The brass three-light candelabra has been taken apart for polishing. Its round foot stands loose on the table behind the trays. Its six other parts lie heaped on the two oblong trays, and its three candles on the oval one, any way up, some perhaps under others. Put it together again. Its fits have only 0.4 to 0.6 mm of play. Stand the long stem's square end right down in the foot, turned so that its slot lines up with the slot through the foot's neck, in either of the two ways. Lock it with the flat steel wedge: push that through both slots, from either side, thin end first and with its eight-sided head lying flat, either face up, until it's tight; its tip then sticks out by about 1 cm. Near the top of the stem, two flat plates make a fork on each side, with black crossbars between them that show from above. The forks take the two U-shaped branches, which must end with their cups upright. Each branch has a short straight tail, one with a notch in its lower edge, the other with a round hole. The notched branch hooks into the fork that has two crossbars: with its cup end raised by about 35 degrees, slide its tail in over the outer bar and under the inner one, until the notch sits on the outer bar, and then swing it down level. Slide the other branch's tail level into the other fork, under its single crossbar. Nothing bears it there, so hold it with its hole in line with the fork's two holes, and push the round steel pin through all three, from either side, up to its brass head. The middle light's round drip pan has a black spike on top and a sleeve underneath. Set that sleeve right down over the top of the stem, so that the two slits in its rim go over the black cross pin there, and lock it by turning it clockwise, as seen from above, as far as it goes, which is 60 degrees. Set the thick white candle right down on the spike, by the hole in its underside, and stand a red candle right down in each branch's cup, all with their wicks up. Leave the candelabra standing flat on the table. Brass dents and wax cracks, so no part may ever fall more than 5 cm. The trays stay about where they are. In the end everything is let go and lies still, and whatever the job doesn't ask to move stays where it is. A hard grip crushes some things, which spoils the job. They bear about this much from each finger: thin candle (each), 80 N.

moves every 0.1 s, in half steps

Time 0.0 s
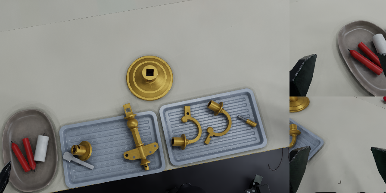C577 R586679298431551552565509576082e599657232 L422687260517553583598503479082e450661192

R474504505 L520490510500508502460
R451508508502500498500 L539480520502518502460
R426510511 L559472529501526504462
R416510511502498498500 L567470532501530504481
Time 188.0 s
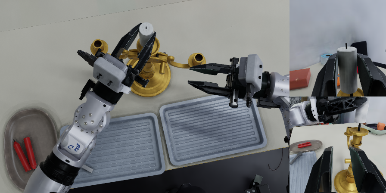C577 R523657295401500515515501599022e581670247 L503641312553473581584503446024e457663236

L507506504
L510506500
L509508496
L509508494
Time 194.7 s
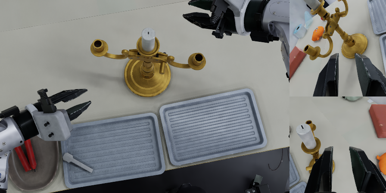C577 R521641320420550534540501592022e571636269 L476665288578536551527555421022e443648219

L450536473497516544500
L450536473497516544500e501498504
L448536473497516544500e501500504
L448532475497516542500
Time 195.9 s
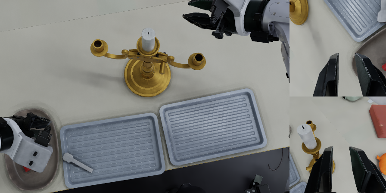C577 R520641319420550534540501592022e571636269 L452681274541587528454546424022e442644221

L449532469497516544500
L449530471497518542500
L451530471497518542500
L449530471497518542500e496488481
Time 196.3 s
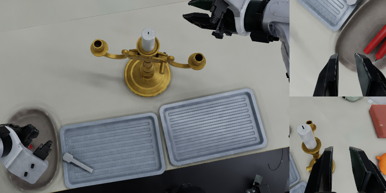C577 R520641319420550534540501592022e571636269 L445686270521595524435532431022e442643219

L449530471497516544500e495488476
L453528472498516540500
L468522479498510528500
L470512486499508524500
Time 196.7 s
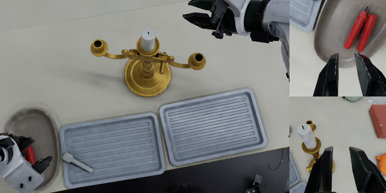C577 R521641319420550534540501592022e571636269 L438690266503598522424517438022e441642216

L472510488500506520500
L473514484498506520500
L474510487498504518500
L482506490499502514500
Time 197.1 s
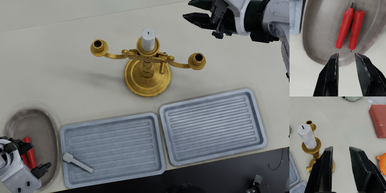C577 R521641319420550534540501592022e571636269 L435692264494597522419508441022e441642214

L482506490500502512500
L482508488500502512500
L478508489499504514500
L482506490500502512500
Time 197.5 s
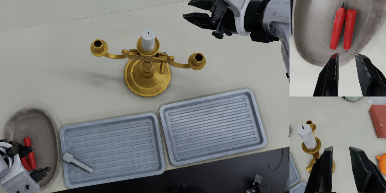C577 R521641319420550534540501592022e571636269 L433693263489597522417503444022e441642213

L485504493500500508500
L491504494
L493500494
L493502494
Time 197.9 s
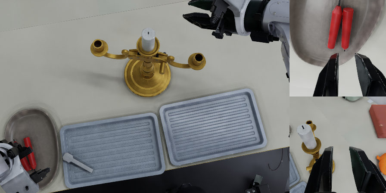C577 R521641319420550534540501592022e571636269 L433693263487596523417502445022e441642212

L493502493
L493502494
L495502495
L495500497
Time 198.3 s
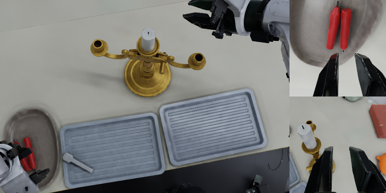C577 R521641319420550534540501592022e571636269 L432693263486596523417501444022e441642212

hold
hold
hold
hold
L500512502504502503500
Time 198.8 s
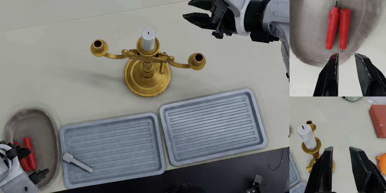C577 R521641319420550534540501592022e571636269 L432694262486596523417501444022e441642212

L499520504507506506500
L498528510511506508500
L501526516512508509500
L501520516511506506500
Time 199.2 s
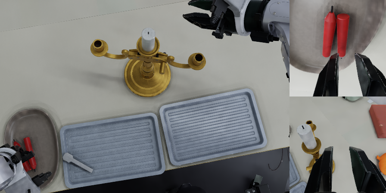C577 R521641319420550534540501592022e571636269 L431699262483595527416500446022e441644210

L499516514507504504500
L500516512506502501500
L500518510
L498516508502502502500
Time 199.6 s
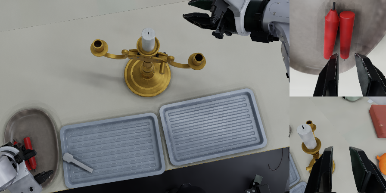C577 R521641319420550534540501592022e571636269 L431701264482594530415501447022e442646210

L499518506
L499516506
L501514504
L502508502
